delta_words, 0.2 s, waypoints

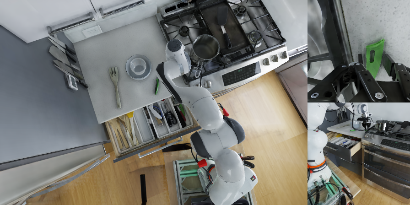R 125 1001 453, 11 98 16, -97 14 -21, 40. Camera 1017, -1 98 18, 100 1 0

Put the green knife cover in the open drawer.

R down 1 away 1 close 40
